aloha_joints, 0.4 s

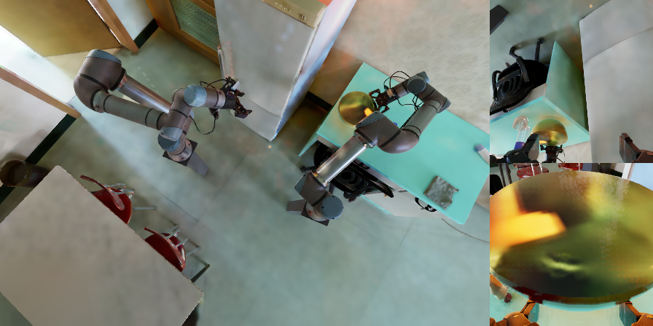R joints 67 -28 40 -61 -73 19, 697 -519 36, -46 51 -73, 74 68 0, 87. L joints 4 -130 129 -126 -63 -31, 276 123 382, 49 -51 -71, 72 70 -1, 88. Camera -171 -55 1366, 18 8 -98, 39 -92 0
[0.065, -2.262, 2.251, -2.198, -1.101, -0.537, 1.00, 1.170, -0.481, 0.698, -1.066, -1.275, 0.326, 1.00]

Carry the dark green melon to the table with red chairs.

[0.065, -2.248, 2.252, -2.220, -1.111, -0.522, 1.00, 1.177, -0.475, 0.695, -1.045, -1.272, 0.321, 1.00]
